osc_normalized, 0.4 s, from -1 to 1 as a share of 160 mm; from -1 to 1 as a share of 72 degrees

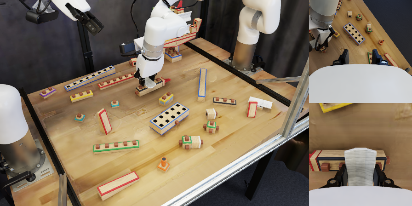R 91 -8 62, 26 -1 -96, -1 100 -1, 44. L 52 202 366, -55 -44 -71, -79 55 27, 48. Camera -679 499 700, 63 -45 -64, -58 -82 0

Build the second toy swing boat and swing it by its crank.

[0.000, -0.001, 0.005, 0.000, 0.000, 0.002, -0.31, 0.000, 0.000, 0.000, 0.000, 0.000, 0.000, -0.10]
